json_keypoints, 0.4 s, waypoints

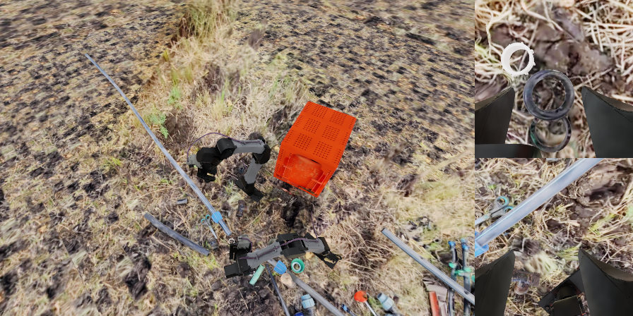R 230 -390 304, 44 -38 -81, -64 -77 1, 68. L 315 -61 7, -46 -72 -52, -78 60 -14, 71. Camera 557 176 1324, -42 -42 -81, -71 70 0
{"right": {"points": [177.5, -344.2, 402.1, 258.3, -355.7, 303.7, 202.3, -423.5, 305.1]}, "left": {"points": [370.4, 24.9, 69.5, 279.7, -33.9, 0.4, 350.9, -88.7, 13.3]}}

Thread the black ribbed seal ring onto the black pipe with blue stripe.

{"right": {"points": [177.8, -344.7, 402.5, 258.3, -355.6, 303.8, 201.7, -423.5, 304.7]}, "left": {"points": [369.6, 25.4, 69.2, 294.2, -44.8, 2.6, 333.9, -75.7, 9.6]}}
